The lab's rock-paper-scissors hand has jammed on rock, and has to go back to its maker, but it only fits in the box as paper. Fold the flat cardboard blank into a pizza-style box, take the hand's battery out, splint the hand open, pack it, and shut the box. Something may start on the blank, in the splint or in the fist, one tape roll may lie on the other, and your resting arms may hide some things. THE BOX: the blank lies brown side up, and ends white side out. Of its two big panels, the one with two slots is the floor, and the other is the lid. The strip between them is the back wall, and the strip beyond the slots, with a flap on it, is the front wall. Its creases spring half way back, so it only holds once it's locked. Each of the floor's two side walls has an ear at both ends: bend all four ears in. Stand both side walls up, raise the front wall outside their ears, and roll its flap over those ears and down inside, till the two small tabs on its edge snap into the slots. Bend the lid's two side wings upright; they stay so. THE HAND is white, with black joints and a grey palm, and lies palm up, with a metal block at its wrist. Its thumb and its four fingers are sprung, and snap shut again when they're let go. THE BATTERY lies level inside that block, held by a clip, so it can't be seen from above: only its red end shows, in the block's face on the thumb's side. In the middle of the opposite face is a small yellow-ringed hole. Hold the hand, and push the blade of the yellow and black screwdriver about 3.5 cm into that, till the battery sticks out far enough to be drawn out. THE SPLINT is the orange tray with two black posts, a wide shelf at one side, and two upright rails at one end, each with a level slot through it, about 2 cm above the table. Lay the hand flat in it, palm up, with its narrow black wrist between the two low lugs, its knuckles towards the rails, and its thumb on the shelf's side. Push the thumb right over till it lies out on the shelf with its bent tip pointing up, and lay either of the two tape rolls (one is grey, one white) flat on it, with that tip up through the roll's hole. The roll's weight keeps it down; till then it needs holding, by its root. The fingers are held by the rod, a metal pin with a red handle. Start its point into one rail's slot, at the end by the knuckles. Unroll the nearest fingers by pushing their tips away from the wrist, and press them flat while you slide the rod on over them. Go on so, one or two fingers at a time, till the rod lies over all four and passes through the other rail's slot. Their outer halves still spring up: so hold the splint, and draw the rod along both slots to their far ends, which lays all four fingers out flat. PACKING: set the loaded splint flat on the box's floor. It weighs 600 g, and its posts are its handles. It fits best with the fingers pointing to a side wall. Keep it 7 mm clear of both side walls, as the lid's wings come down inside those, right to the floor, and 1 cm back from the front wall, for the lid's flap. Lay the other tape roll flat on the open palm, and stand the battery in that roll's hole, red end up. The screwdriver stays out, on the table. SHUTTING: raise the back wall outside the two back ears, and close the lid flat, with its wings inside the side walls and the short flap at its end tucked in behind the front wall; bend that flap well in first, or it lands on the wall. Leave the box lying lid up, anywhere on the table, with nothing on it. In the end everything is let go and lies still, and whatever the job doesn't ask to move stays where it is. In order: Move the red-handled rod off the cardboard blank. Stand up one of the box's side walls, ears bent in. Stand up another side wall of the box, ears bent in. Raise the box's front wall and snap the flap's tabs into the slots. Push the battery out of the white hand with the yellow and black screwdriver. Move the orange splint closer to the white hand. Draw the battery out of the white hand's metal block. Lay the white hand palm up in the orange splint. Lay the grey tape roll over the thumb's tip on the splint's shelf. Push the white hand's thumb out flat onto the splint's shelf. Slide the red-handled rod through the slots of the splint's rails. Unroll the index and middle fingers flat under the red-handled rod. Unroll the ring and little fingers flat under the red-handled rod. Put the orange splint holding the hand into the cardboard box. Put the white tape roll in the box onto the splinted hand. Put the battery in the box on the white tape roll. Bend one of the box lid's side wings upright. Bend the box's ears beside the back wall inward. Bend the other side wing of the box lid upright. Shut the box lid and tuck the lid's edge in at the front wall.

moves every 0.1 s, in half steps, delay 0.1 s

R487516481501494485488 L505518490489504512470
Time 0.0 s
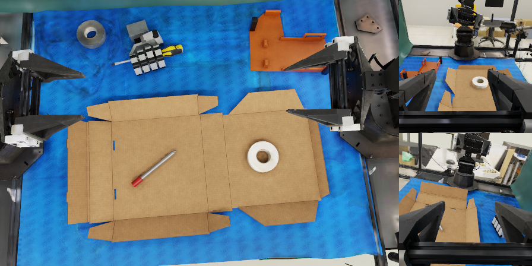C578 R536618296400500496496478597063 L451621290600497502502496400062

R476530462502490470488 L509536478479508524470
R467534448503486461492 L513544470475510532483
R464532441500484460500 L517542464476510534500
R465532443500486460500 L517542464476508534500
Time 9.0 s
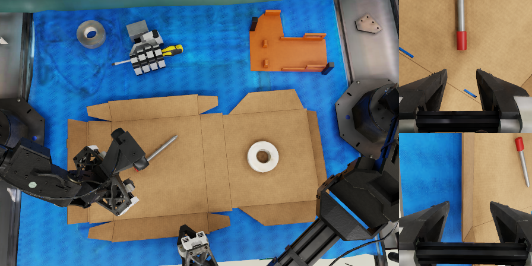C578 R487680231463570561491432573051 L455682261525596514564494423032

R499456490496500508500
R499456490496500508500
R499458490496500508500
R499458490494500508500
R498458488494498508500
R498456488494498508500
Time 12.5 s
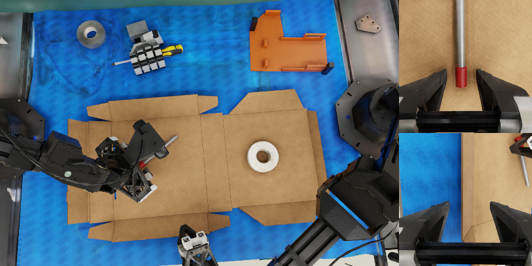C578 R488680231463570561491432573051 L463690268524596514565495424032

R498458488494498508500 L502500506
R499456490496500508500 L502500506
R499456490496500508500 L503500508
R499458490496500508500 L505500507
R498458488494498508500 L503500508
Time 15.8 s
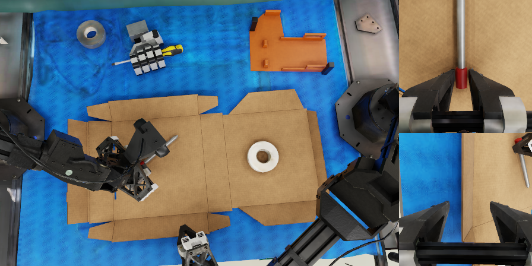C578 R487680231463570561491432573051 L464690268524596514565495424013

R500456489496500508500 L505500507
R499456490496500508500 L505500507
R499456490496500508500 L505498507
R498456488494500508500 L505500507
R497458491494500508500 L505500507
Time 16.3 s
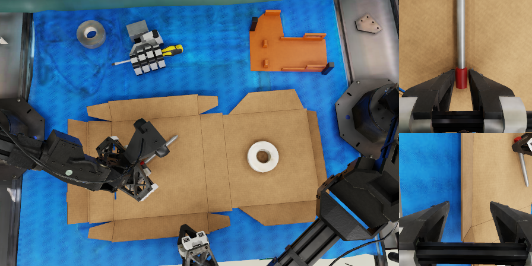C578 R488680231463570561491432573051 L464690268524596514565495424013

R498458488494498508500 L505498507
R498458488494500508500 L505500507
R499456490494500508500 L503500508
R500456489496500508500 L505498507
R500456489496500508500 L505500507
R499456492496500508500 L505500507
R498458488494500508500 L505498507
R497458491494500508500 L503500508
R497458491494500508500 L505500507
R499456490496500508500 L505500507
R499458490494500508500 L505498507
R498458488494500508500 L505500507
R499458490494500508500 L505500507
R499456490494500508500 L505500507
R499456490496500508500 L505498507
R499456490496500508500 L505498507
R499456490494500508500 L505498507
R498458488494498508500 L503500508
R498456488494500508500 L505500507
R499456490496500508500 L505500507
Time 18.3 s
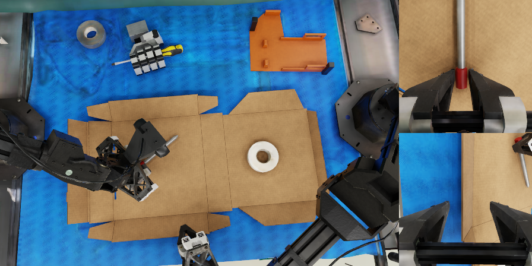C578 R488680231463570561491432573051 L464690268524596514565495424012

R499456490496500508500 L505500507
R499458490496500508500 L503472508
R499458490494500508500 L505444507
R498458488494498508500 L506422506
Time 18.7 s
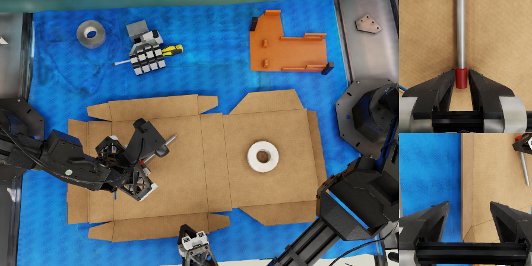C578 R488680231463570561491432573051 L463689268522596515565496424012

R498456488494500508500 L512410504
R497456492496500508500 L501420515497504499490
R499456490496500508500 L492430526496512501490
R499456490494500508500 L477450544496520506490
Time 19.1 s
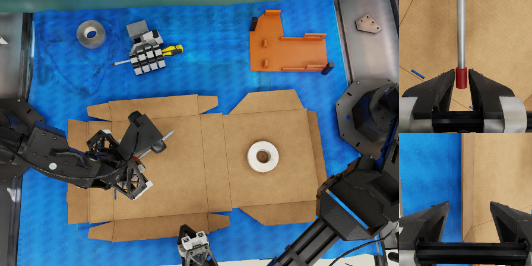C578 R488680231463570561491432573051 L461678270521597514563498423012

R497458492496500508500 L466466559496524508490
R499456490494500508500 L473482544498514505490
R499456490494500508500 L469490545495516504490
R499456490496500508500 L459494551494524506490
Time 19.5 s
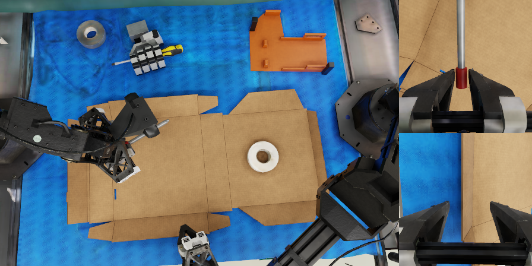C578 R488680231463570561491432573051 L456673278517598510552500415012

R499456490496500508500 L468492547495516504490
R499456490494500508500 L467492550494512502490
R498458488494498508500 L457494553494520502490
R498456488494500508500 L466494546494514502490
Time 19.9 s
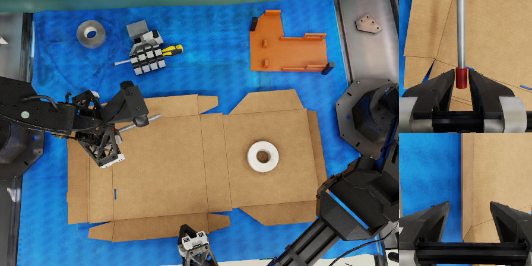C578 R488680231463570561491432573051 L449673286514599505539499408012

R499456490496500508500 L463496551494512500490
R499456490496500508500 L459496553494516500490
R497456491494500508500 L467496546496510499490
R498456488494500508500 L464496549495506498490
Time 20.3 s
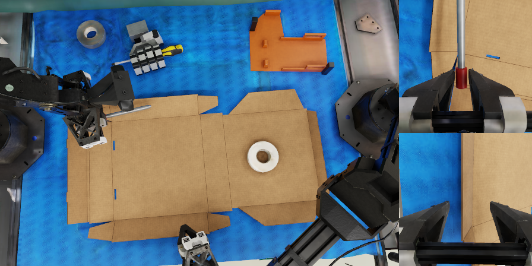C578 R488680231463570561491432573051 L442673295513599501529497404012

R498456488494500508500 L459496553494510496490
R499456490494500508500 L466496546494506496490
R498456488494500508500 L462498549496504495490
R499456490497500510500 L459498551495506493490
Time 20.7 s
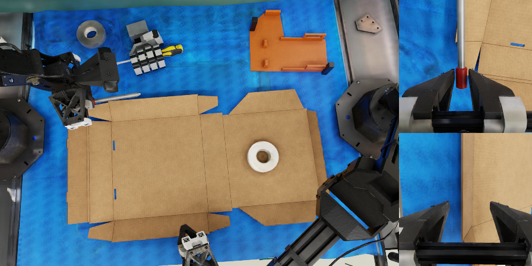C578 R488680231463570561491432573051 L435672304514599498522495403012

R499456490494500508500 L467498546496502495490
R497456491494500508500 L466496548497500492490
R499456490494500508500 L459498553497506492490
R499456490494500508500 L467498546497500492490
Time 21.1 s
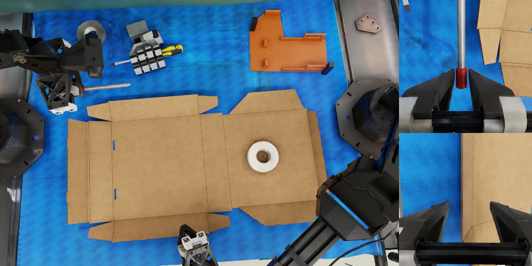C578 R488680231463570561491432573051 L428672312516599496516493402012

R497456491494500508500 L464498549499498492490
R499456490496500508500 L461498552499504490490
R499456490496500508500 L466498546499500492490
R498456488494500508500 L462498549501498491490
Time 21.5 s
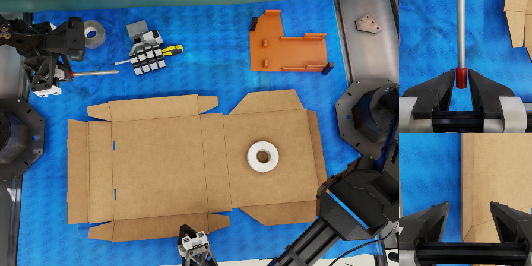C578 R488680231463570561491432573051 L420672321520598495513493401012

R497458491494500508500 L461498552500504489490
R498458488494498508500 L467500546501500491490
R498456488494500508500 L468506547501500491490
R499456490494500508500 L473510548503506490490
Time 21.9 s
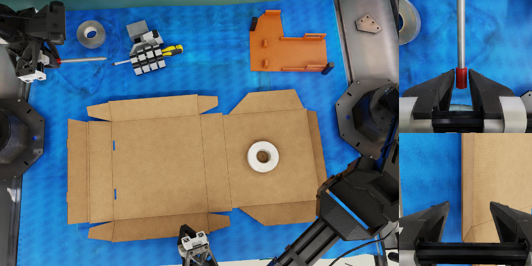C578 R488680231463570561491432573051 L413673329523597496510493401012

R499456490496500508500 L479506542504502492490
R499456490496500508500 L488518532504498492490
R499456490494500508500 L498526524504500492490
R497458491494500508500 L496530518
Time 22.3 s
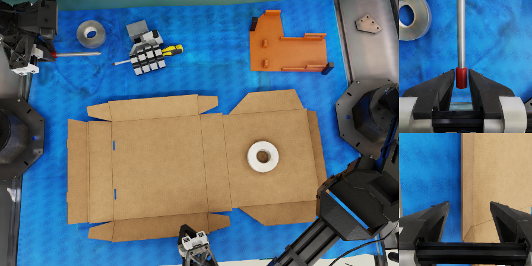C578 R488680231463570561491432573051 L409676334526596496506495400012

R499456490495498510500 L495528510
R499456490494500508500 L498526505
R497454491494500508500 L501524504
R498452488494500508500 L501520504
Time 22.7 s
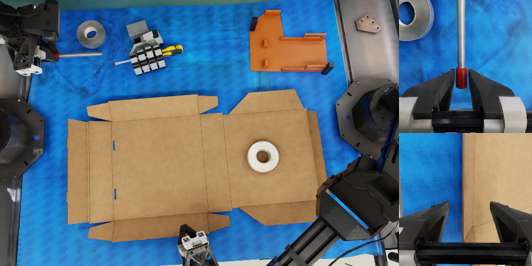C578 R488681231463570561491432573051 L408681336527596497506495400012

R498452488495500510500 L501518502
R498452488495500510500 L501518502
R497452491495500510500 L501518502
R497452491494500508500 L501516502
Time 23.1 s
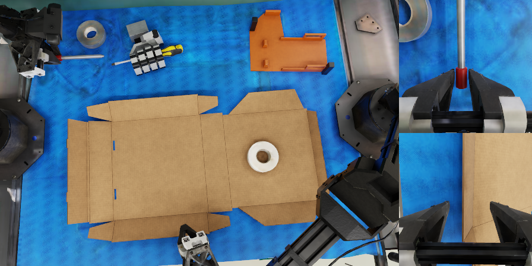C578 R488681231463570561491432573051 L408684336527596497506495400012

R497452491494500508500 L501510502
R497452491494500508500 L501504502
R498452488494500508500
R499452490494500508500
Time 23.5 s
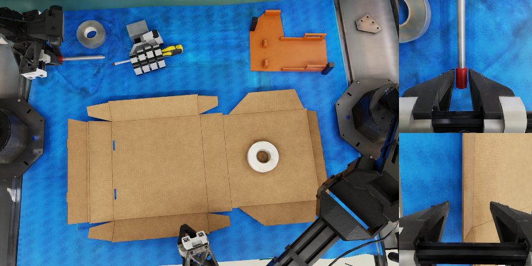C578 R488681231463570561491432573051 L408686336527596497506495400012

R497452491494500508500
R497452491494500508500
R498452488494500508500
R498452488494500508500
R497452491494500508500
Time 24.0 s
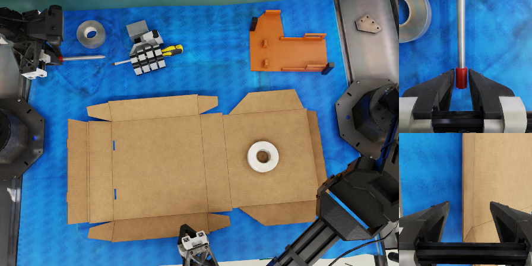C578 R488681231463570561491432573051 L408686336528596497507495400012

R496452489494500508500
R498452488494500508500
R496452489494500508500
R496454489494500508500
R498454488494500508500
R498454488494498508500
R498454488494498508500
R497454491494500508500
R499454490494500508500
R499454490494500508500
R499454490494500508500
R497454491496500508500
R499454490494500508500
R499458490494500508500
R497458491494500508500
R497458492496500508500
R497458492496500508500
R497458491494500508500 L501508502
R497458491494500508500 L501514502
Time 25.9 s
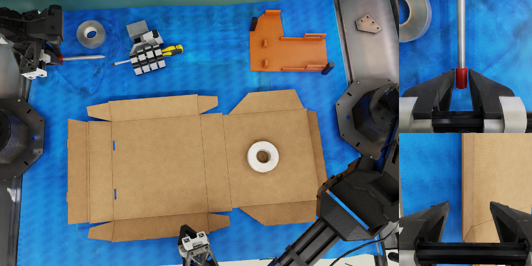C578 R488680231463570561491432573050 L408686336528596497507495400012

R497458491494500508500 L499518503501502502490
R497458492494500508500 L498514501
R497458492494500508500 L500514500
R497456491496500508500 L500516500
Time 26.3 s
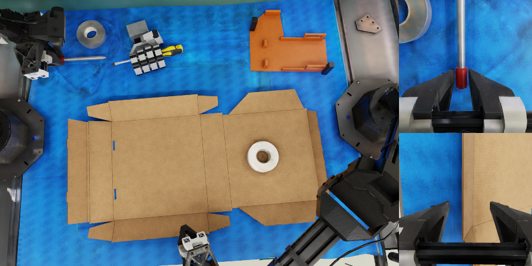C578 R488680231463570561491432573051 L408688337528596497507495400012

R497458492496500508500 L501514497
R497458492496500508500 L501512497
R497458491494500508500 L501508497
R497458491494500508500 L501506497
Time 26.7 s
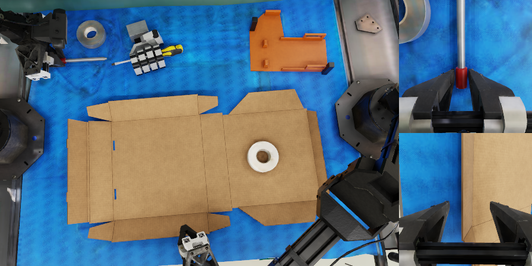C578 R488680231463570561491432573051 L408690337528596498507495400012

R497458491494500508500 L501504497
R497460492496500508500 L501502496
R497458491496500508500 L501502496
R497458491496500508500
R497460491494500508500
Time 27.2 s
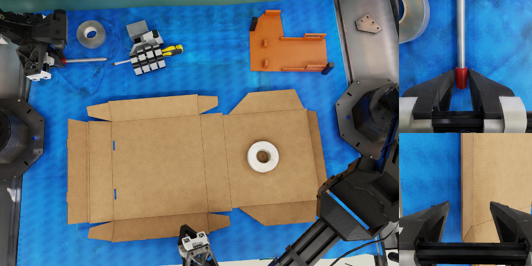C578 R488680231463570561491432573050 L408691337528596497507495400012

R497460491494498508500
R499460490494500506500
R499460492496500506500
R497458492496500508500
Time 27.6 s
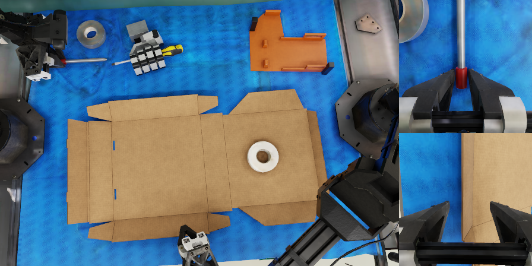C578 R488680231463570561491432573050 L408691337527596497507495400012

R497458492496500508500
R497460491494500508500
R497460491494500508500
R497458491494500508500
R497460491496500508500
R497458491494500508500
R497464492496500506500
R497466492496500506500
R498470494496500506500
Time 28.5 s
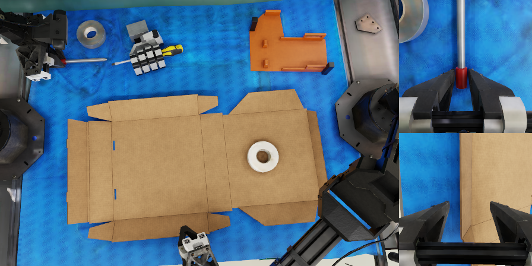C578 R488679231462570561492432573050 L408691337527596497507495400012

R495470493496500506500
R498470494496500506500
R498472494
R498472494
R499472496
R499472496
R499472496 L500500500500502500516
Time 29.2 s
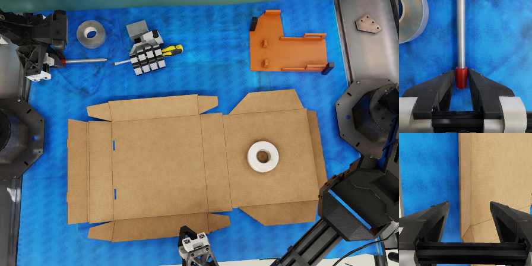C578 R488678230462570560492432573050 L408691337527596497507495400012

R499476496 L500500500500502500516
R499476496 L501500502500500500512
R499476496
R499476496
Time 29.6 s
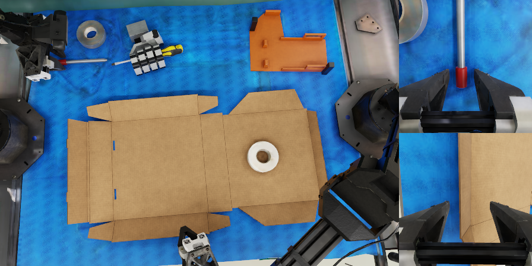C578 R488678230462570560492433573050 L408691337527596497506495400027

R499476496
R499480496
R501486496
R499492498
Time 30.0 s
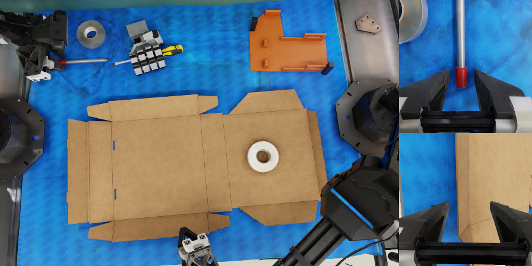C578 R487676230461570560493433574050 L408691336527596497506495400027

R498494501
R500494500
R500494500
R500494500
hold
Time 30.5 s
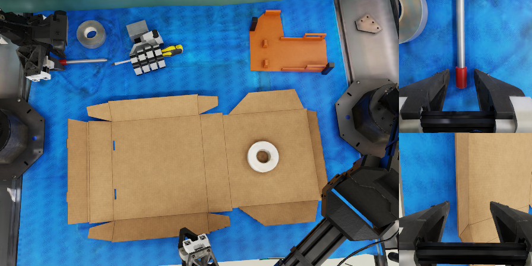C578 R488675230460570559493433574050 L408691336527596497506495400027

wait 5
L500456500
L500414500
L500390500
L499388498
L500408489505506502507
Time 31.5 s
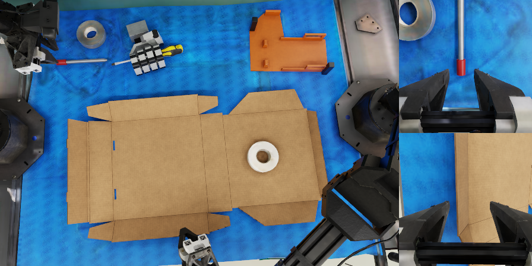C578 R488675230460570559494433574050 L408677336528596496507494400027

L501426480506508504507
L504454469507512508500
L506474462510512509500
L508488457512516509500
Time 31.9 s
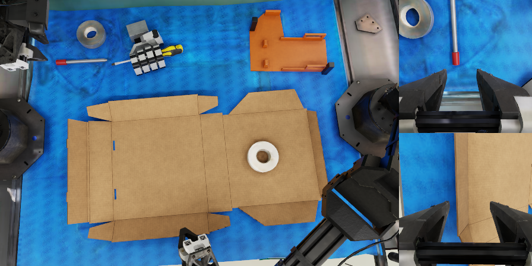C578 R488675230460570559494433574050 L409666332525597498503497400033

L505500449512518509500
L505506447513520508500
L505508447513522508500
L505510447515524505500
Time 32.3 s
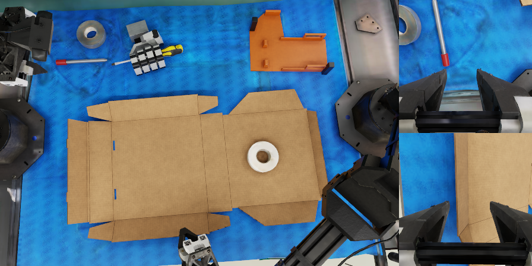C578 R487675230460570559494433574050 L411664324520598503492505400033

L505510449516526503500
L506508451517528500500
L506508451517530500500
L505510449516532498500
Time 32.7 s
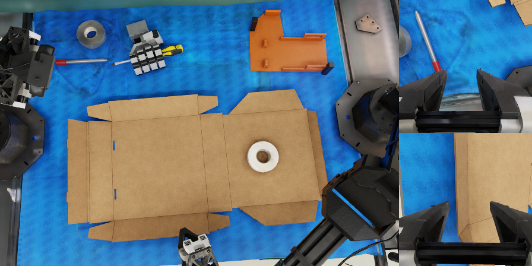C578 R487675230460570559494433574050 L412665314521597510476515404033

L506510451516534497500
L506508451516536492500
L506508451516538490500
L508510450516540490500
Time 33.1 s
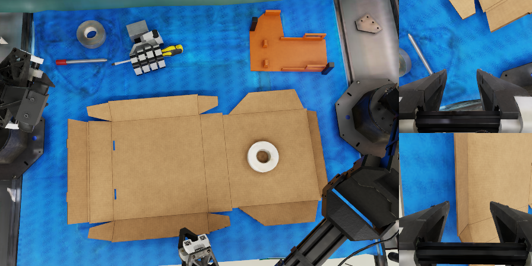C578 R487675230460570559494433574050 L414665305528595514458525413033

L509510452513542489500
L510510452513544489500
L509508454511542490500
L510508452509542490500
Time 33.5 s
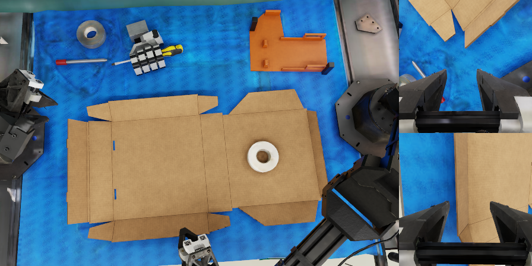C578 R487675230460570559494433574050 L416666296539591513440535428033

L510508452509542490500
L510508450510540492500
L510508450509540497500
L510508452512540498500
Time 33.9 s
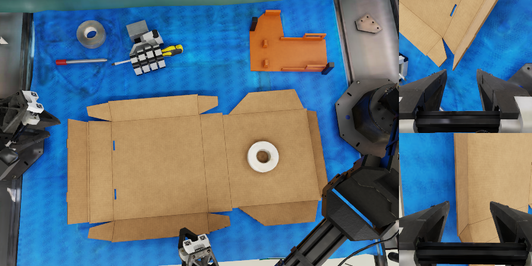C578 R487675230460570559494433574050 L418666287547588505426542447033

L509510454513534502500
L509510452516534503500
L510510452516532503500
L512504455515528501500
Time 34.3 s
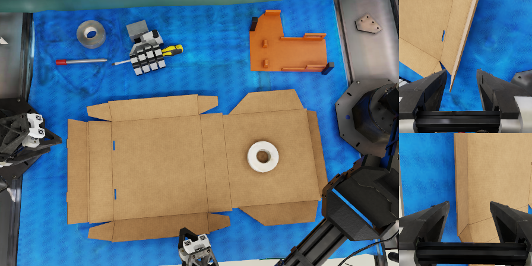C578 R487675230460570559494433574050 L419668278547588501417544467033

L513500459513522500500
L513498466513518500500
L512498479508510499500
L509498484506508500500
